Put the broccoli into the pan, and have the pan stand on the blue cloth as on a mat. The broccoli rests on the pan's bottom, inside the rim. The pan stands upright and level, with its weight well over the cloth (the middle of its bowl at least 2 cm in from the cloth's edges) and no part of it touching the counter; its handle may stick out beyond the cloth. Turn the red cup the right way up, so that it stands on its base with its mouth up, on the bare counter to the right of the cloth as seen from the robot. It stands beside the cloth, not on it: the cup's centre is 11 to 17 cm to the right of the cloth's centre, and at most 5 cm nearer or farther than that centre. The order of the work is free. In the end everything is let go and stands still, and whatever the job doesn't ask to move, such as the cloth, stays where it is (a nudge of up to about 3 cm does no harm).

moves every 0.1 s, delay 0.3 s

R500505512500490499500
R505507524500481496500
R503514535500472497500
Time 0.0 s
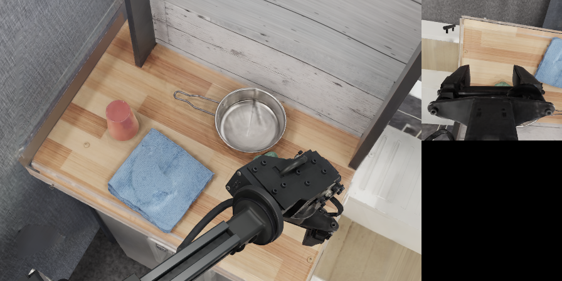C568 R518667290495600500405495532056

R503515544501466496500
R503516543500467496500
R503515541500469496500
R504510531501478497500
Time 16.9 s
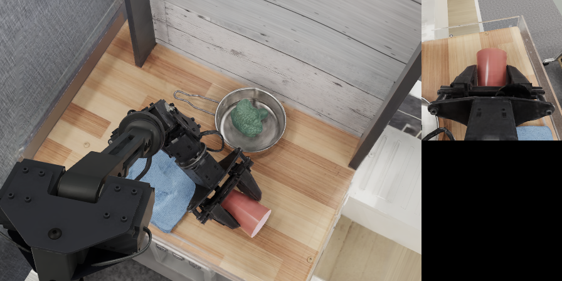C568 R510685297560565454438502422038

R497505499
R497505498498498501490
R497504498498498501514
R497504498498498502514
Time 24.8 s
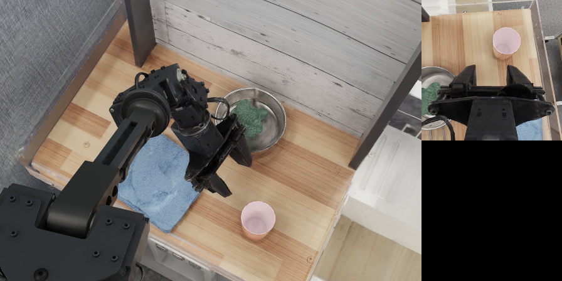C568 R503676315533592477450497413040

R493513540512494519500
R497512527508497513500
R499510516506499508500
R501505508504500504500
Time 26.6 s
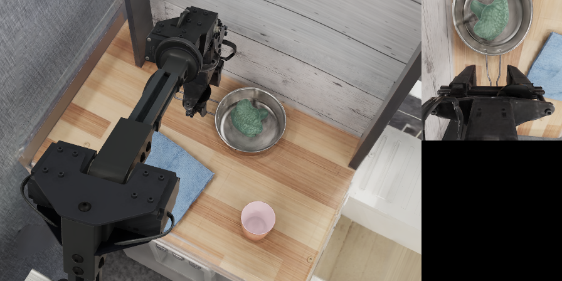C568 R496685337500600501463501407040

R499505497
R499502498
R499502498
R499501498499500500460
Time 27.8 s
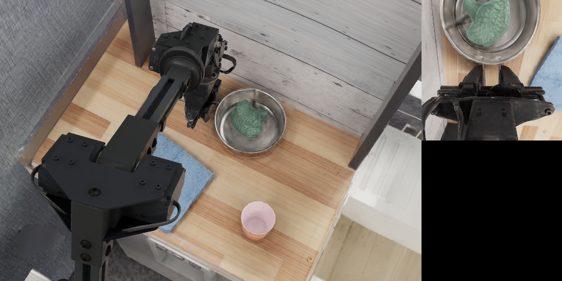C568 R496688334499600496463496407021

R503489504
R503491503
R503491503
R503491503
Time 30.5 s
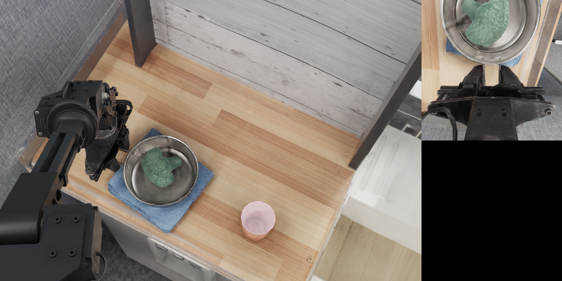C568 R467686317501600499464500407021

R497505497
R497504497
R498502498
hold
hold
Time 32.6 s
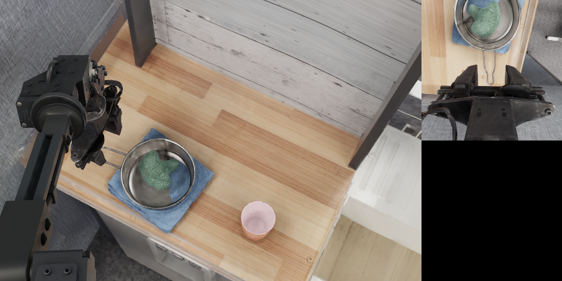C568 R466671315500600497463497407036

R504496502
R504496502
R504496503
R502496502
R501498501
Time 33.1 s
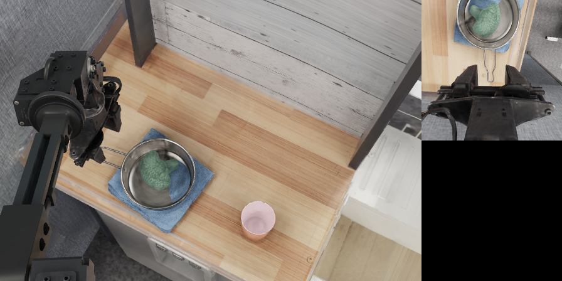C568 R466670316501600498464498407036

hold
hold
hold
hold
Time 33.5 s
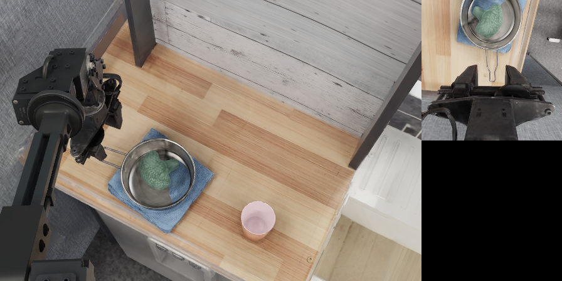C568 R466669316501600499464499407036

hold
hold
hold
hold
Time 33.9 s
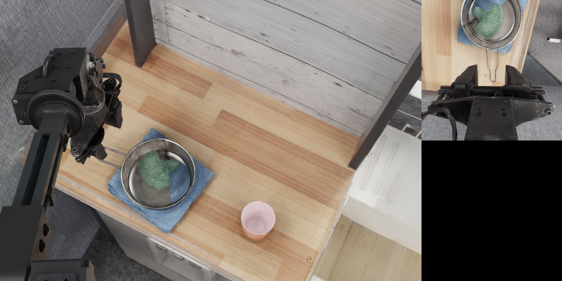C568 R466669316501600499464499407036

hold
hold
hold
hold
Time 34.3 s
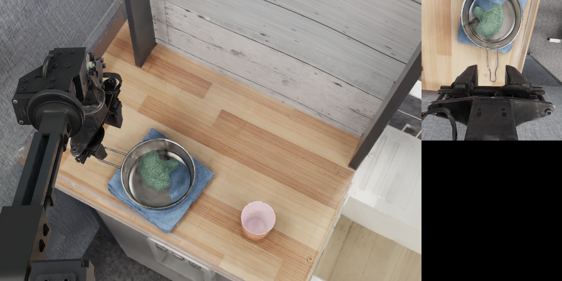C568 R466669316501600499464499407036

hold
hold
hold
hold
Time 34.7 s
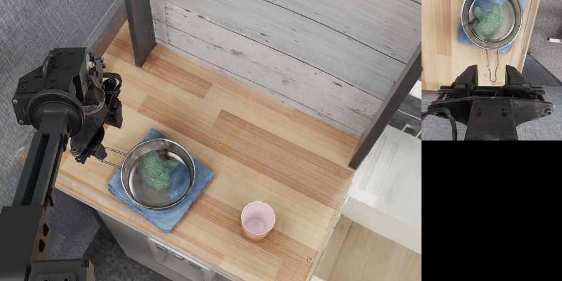C568 R466669316501600499464499407036

done
